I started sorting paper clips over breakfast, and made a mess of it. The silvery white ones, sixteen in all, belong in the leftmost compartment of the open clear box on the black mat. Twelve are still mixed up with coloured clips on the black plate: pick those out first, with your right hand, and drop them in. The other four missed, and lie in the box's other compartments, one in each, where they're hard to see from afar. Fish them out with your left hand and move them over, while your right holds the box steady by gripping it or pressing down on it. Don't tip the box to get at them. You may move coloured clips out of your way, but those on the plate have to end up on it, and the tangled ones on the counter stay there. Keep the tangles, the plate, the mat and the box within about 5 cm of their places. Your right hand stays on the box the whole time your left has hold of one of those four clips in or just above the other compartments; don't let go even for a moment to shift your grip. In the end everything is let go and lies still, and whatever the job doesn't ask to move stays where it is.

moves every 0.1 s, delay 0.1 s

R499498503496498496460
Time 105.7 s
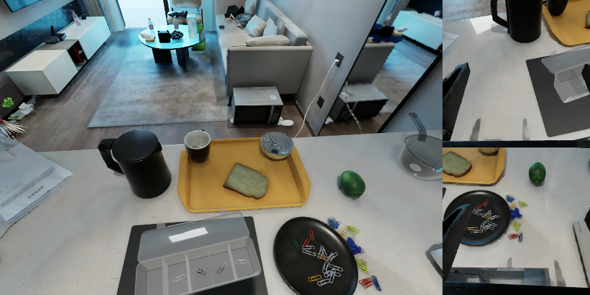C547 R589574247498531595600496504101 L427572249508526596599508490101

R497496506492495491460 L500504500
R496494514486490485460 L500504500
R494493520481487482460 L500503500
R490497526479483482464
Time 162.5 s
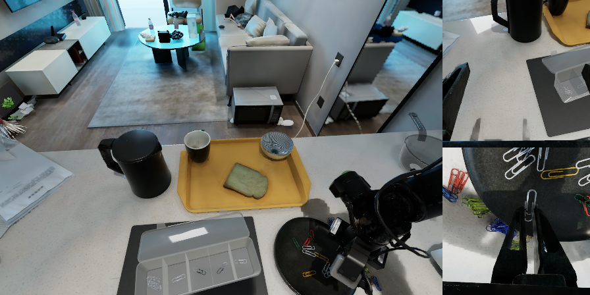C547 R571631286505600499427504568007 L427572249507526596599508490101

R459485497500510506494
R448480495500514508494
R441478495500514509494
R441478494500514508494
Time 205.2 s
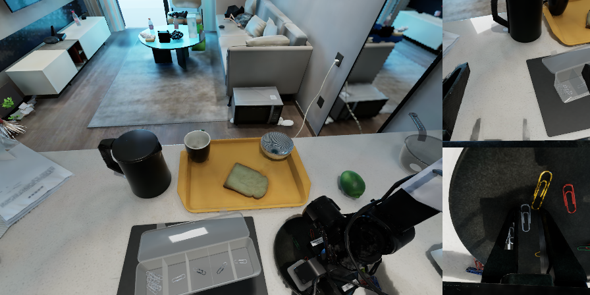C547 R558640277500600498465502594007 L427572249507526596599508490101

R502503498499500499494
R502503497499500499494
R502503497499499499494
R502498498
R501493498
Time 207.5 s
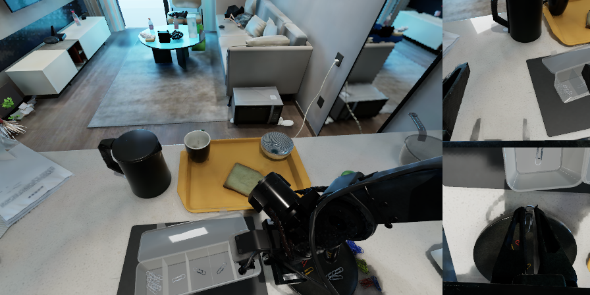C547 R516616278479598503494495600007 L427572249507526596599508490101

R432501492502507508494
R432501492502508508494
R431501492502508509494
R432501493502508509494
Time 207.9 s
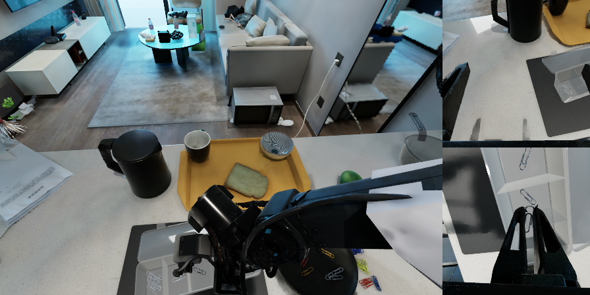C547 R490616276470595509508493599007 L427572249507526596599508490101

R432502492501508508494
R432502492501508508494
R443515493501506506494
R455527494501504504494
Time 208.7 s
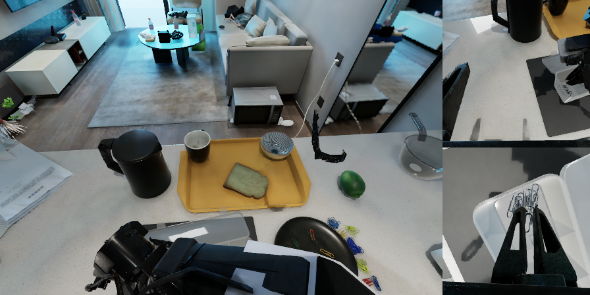C547 R458629272460591516523493597007 L427572249507526596599508490101

R500507503501500501514
R500503502501500500510
R502502501500499499507
hold
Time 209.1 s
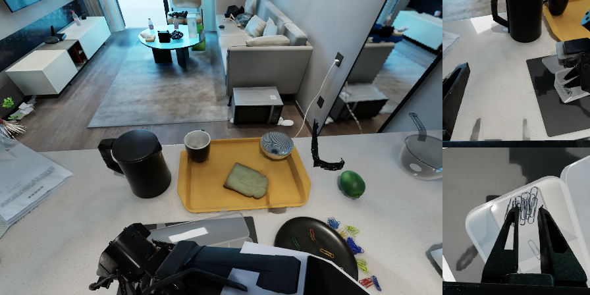C547 R458630272460590517523493597016 L427572249507526596599508490101

hold
hold
hold
hold
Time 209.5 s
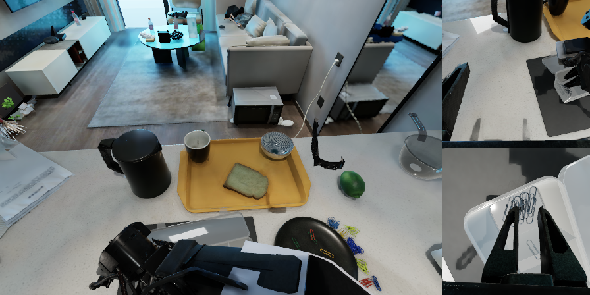C547 R458630273460590517523492597016 L427572249507526596599508490101

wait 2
R501489499500498499500
R502477499499496497500
R516466501499493495500
R530460503500490495500
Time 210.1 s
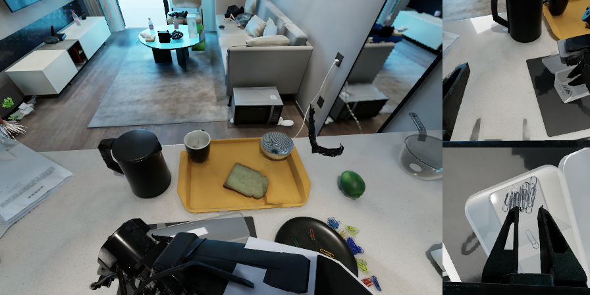C547 R461625273464592513517492598016 L427572249507526596599508490101

R552472503499490494500
R566486506499491493500
R576498505498491491500
R575499504498491491500
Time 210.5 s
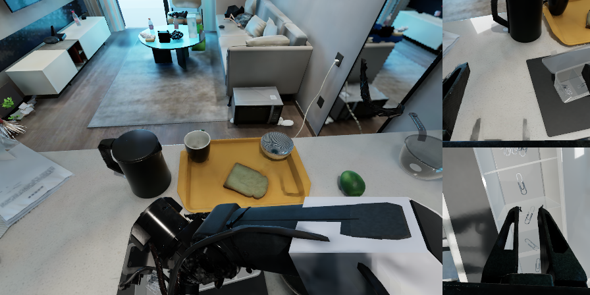C547 R484618273472596507499493600016 L427572249507526596599508490101

R574498503499491492500
R574496504499492492500
R574496504499492492500
R573497504499491492500
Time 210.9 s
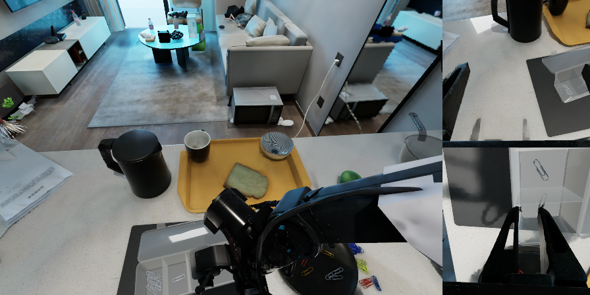C547 R513618274483599501483496598016 L427572249507526596599508490101

R572502504499492493500
R571506505499492493500
R568514505498492492500
R564519504498493492500
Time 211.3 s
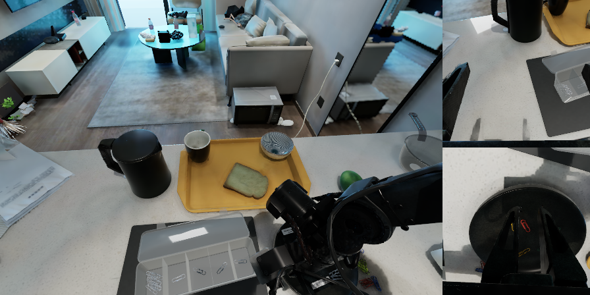C547 R541621276493600498467500594016 L427572249507526596599508490101

R561524504499492492500
R561526504499492491500
R553523503499494492500
R545521501498495493500
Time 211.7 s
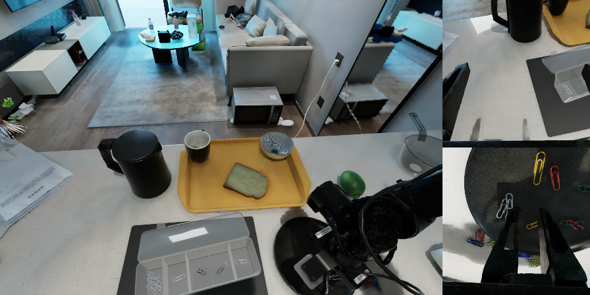C547 R563630278504600497455505589016 L427572249507526596599508490101

R531514501499497496500
R521510501500499497500
R510505500
R504502499
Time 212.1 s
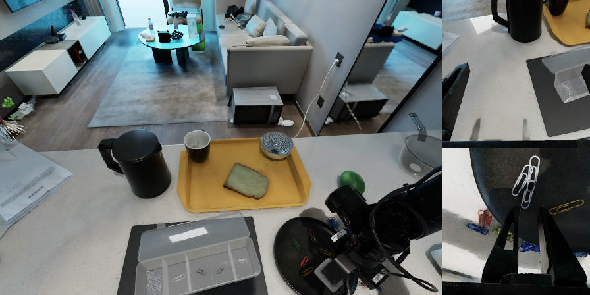C547 R572634278508600496452507587016 L427572249507526596599508490101

hold
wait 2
R502505500501507499500
R503510499501515499500
R503513498500510499500
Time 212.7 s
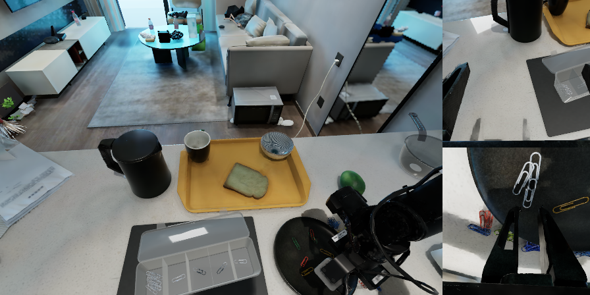C547 R572636279509600497461507592016 L427572249507526596599508490101

R502513498499503500500
R500510499
R500507499
R500506498500500500484
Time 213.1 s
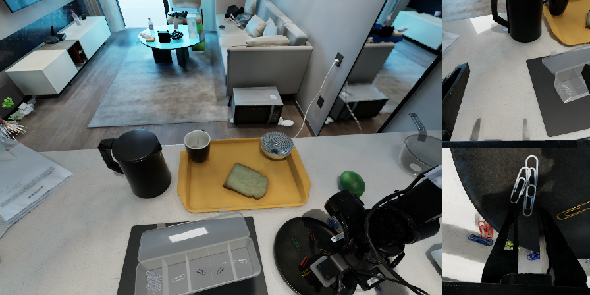C547 R573639279509600497463506593016 L427572249507526596599508490101

R501505497499500499484
R501504496498501499495
R501504496
R501504495
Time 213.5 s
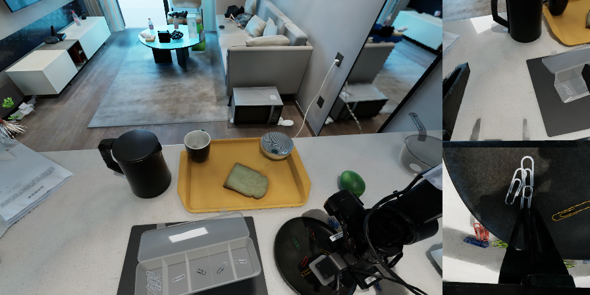C547 R572639280508600498463505593000 L427572249507526596599508490101

R501504495
R501500496
R502497496
R507494498
R512491501
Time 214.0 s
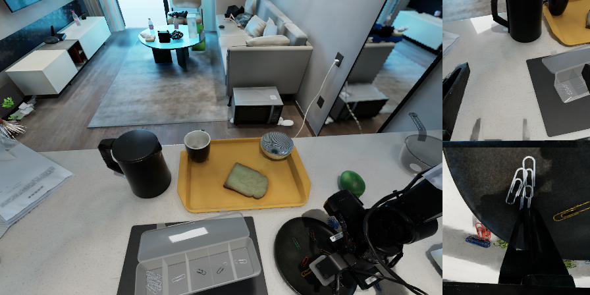C547 R573639279509600496463507593000 L427572249507526596599508490101

R509493503
R504483504
R502472504
R500477506
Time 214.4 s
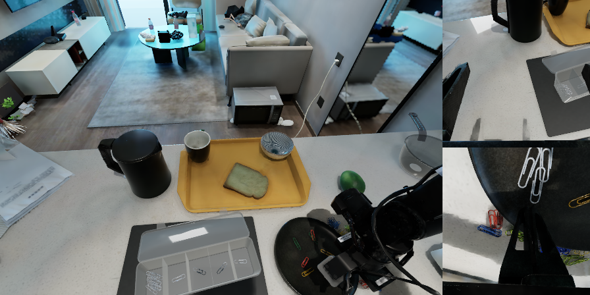C547 R577634277510599493464510593000 L427572249507526596599508490101

R499489506503500501500
R499497502
R499498502
R499498501
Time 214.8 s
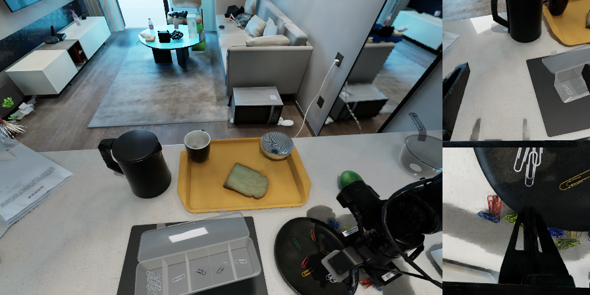C547 R576631279510599496464508593000 L427572249507526596599508490101

R499498502
R499498501
hold
R499501498500504499500
R498503494499507498500
R496506488498512496500
R495508484498516495500
R496508486497510496500
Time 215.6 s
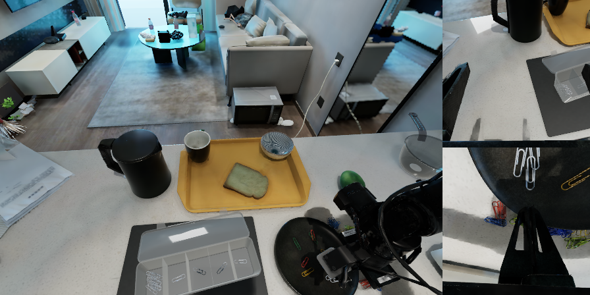C547 R575633276513599493481509598000 L427572249507526596599508490101

R498505490498505498500
R499502495
R499501497
hold
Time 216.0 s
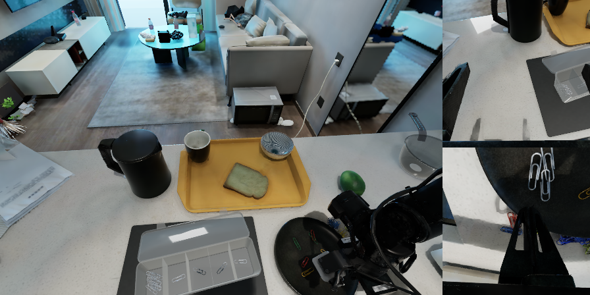C547 R575634274514599491486511598000 L427572249507526596599508490101

hold
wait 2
R499508499500501503500
R499515499501501506500
R501514498501501504500
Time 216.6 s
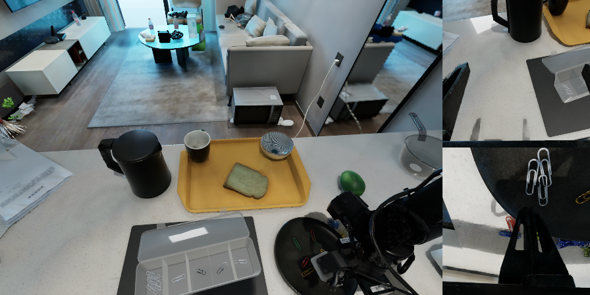C547 R574636274510599492486509599000 L427572249507526596599508490101

R503510498
R498506499
R495505499
R492505497
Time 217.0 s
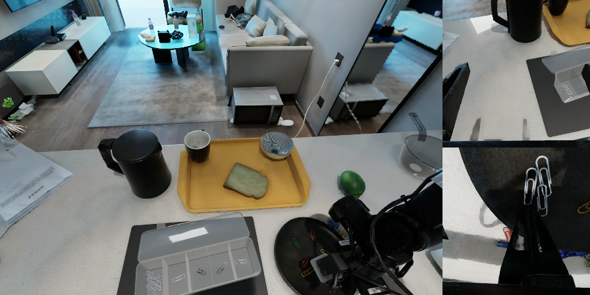C547 R573638274509599494487508599000 L427572249507526596599508490101

R490505496
R489504495
R489503496
R488502496
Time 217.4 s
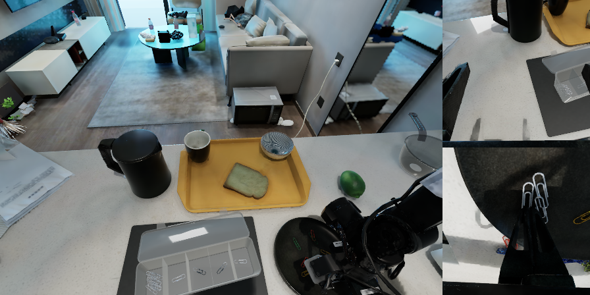C547 R570639273510599494487508599000 L427572249507526596599508490101

R489502496
R490496497499499502516
R491491498499499502516
R490490499501500503512
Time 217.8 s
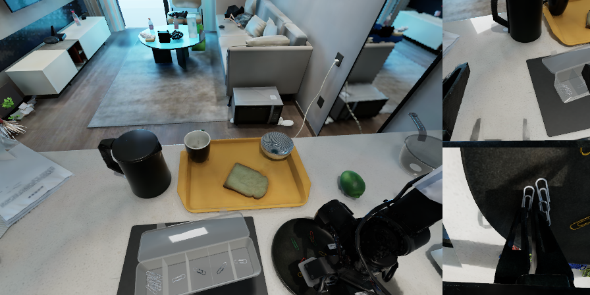C547 R567639272509599491486510599014 L427572249507526596599508490101

R488492501502500504500
R489494501502500504500
R491496500501500503500
R492496500
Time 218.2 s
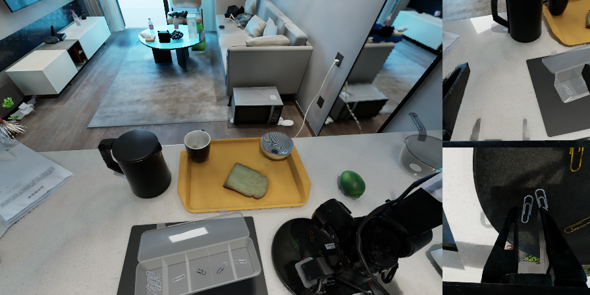C547 R563636272505600493486507599016 L427572249507526596599508490101

R491496500501500503500
R491496500502500503500
R493497500
R496498500
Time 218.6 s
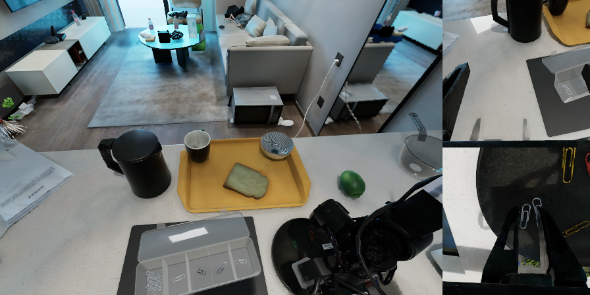C547 R560636271502600495486506599016 L427572249507526596599508490101

hold
hold
hold
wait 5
R499502500500492501484
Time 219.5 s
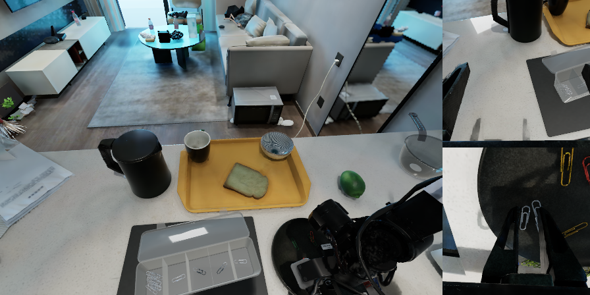C547 R560635272502600495486505599016 L427572249507526596599508490101

R498504501500484501484
R497506501500482501495
R497507500500482500500
R497508500499486500500
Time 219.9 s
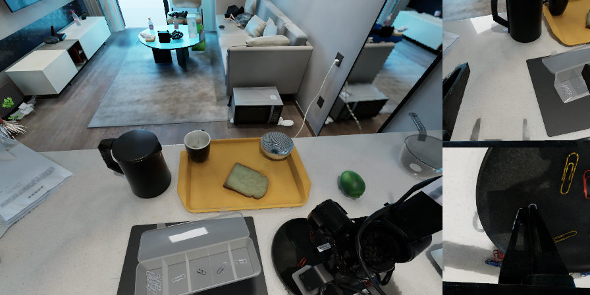C547 R559636272501600496463504593000 L427572249507526596599508490101

R498508500499491500500
R499509500500495500500
R500510499
R504508500
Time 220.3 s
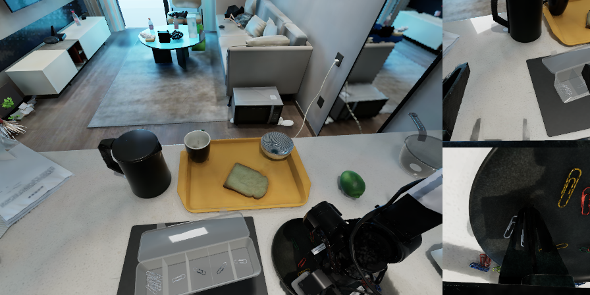C547 R558639273501600497455503589000 L427572249507526596599508490101

R508505501
R510503504
R512502505
R514502505
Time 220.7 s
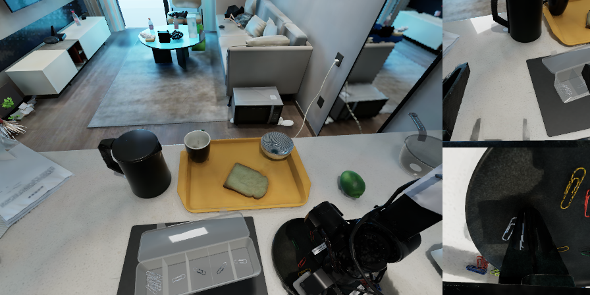C547 R560640273500600496454504589000 L427572249507526596599508490101

R514502505
R510497503500501498516
R506491501500501498516
R508491502500500498512
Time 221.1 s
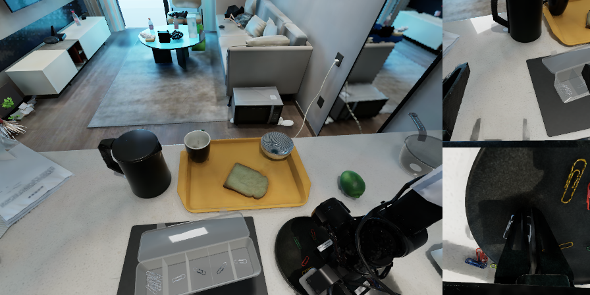C547 R563639274502600495454505589014 L427572249507526596599508490101

R509492506
R510495506
R509496504501500498500
R508497503
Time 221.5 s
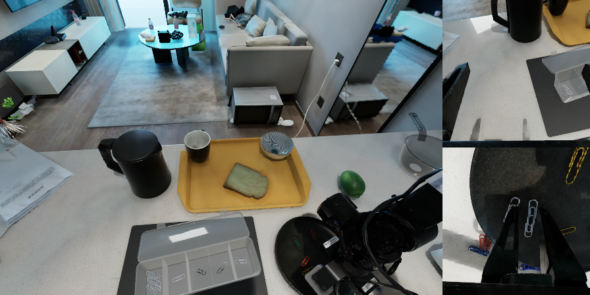C547 R566636276503600496455505589016 L427572249507526596599508490101

R508497503
R509497503
R507497503500500499500
R504498502
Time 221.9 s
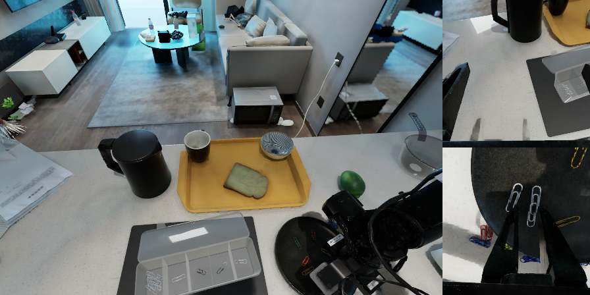C547 R568635277505600497455505589016 L427572249507526596599508490101

R502500501
R502500501
R502500501
hold
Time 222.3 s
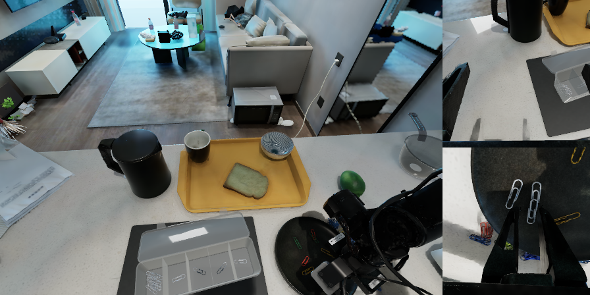C547 R569635277505600497455505589016 L427572249507526596599508490101

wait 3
R506500505500499499500
R513500510500498498500
R511500510
R507501506
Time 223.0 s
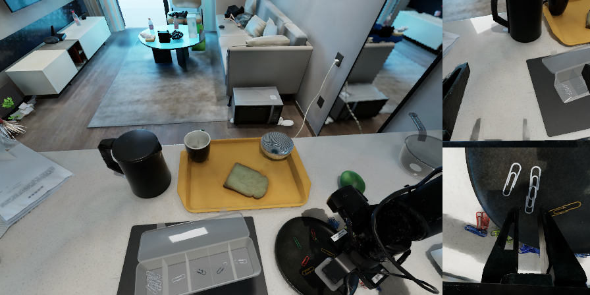C547 R572634280506600498453505588016 L427572249507526596599508490101

R503501502
hold
hold
hold
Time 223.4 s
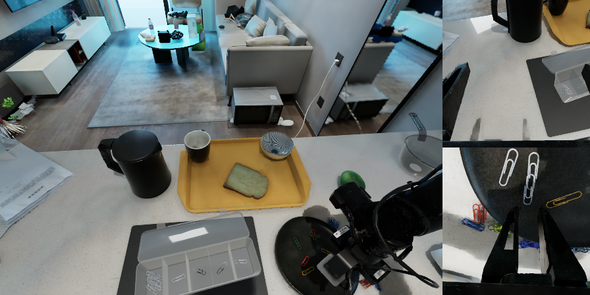C547 R573635281507600497453506588016 L427572249507526596599508490101

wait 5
R499506498501504500500
R498512496501509500500
R499514495500506500500
R499513496
R499509498
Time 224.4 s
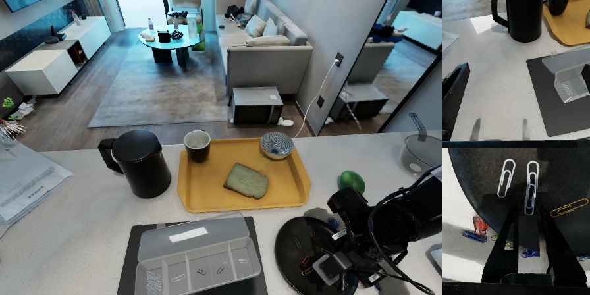C547 R573639280507600498460505591016 L427572249507526596599508490101

R500507498
R500505497499500500484
R500504496499500500484
R500504498500501500494
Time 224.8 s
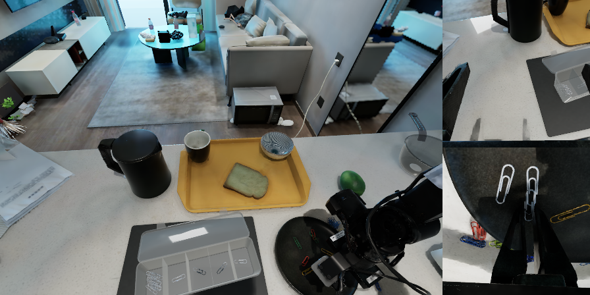C547 R573640280506600498459504591007 L427572249507526596599508490101

R500504498499501500494
R500504499499500500494
R500501498
R500499497
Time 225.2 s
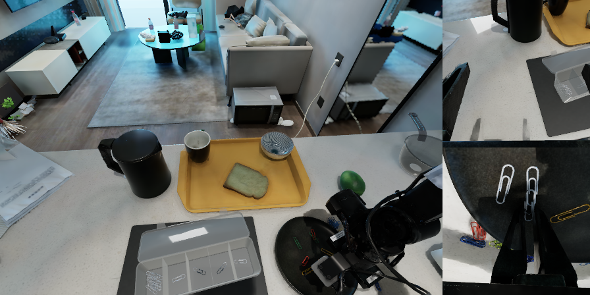C547 R573640280506600498459504591007 L427572249507526596599508490101

R504498499
R507496502
R510492504
R512488504
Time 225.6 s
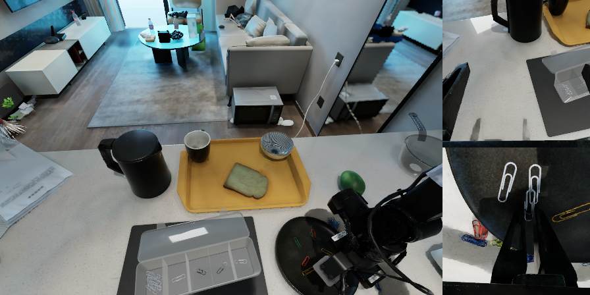C547 R575639280506600496459506591007 L427572249507526596599508490101

R507481504
R503475504
R500482504
R500492503
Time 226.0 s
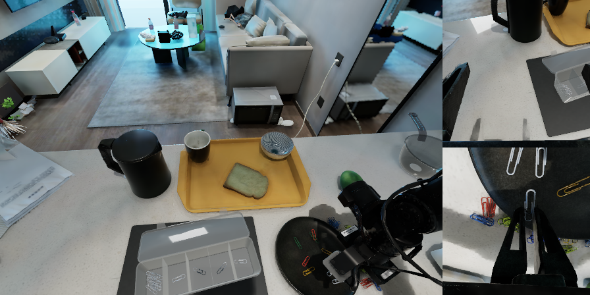C547 R577632281507600497460505591007 L427572249507526596599508490101

R500498501
hold
hold
R488496500501502501494
R476492499501504503494
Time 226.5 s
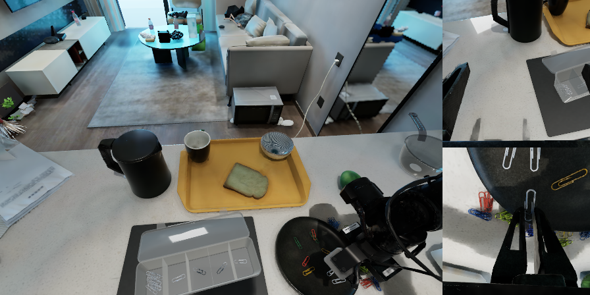C547 R576631281506600497462505592007 L427572249507526596599508490101

R457485498501506506494
R444479499502508508494
R438477500502507509494
R437477499502507509494
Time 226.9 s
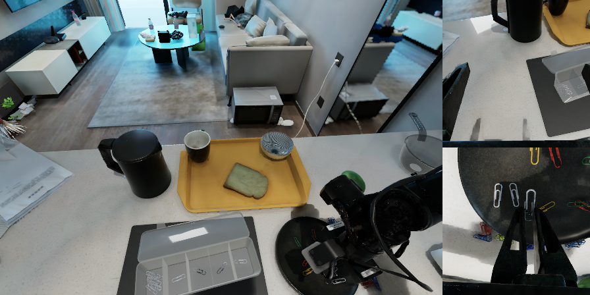C547 R557625280497600498473502596007 L427572249507526596599508490101

R437480498502507509494
R436481497502507509494
R434486495502507509494
R431491492502507509494
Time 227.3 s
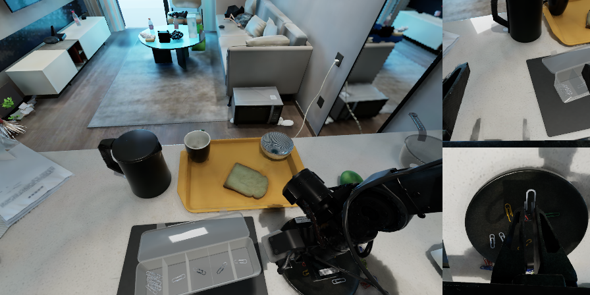C547 R533618280485599502487496599007 L427572249507526596599508490101

R430497489501507508494
R430499489501507508494
R429501490502508509494
R429501490502508509494
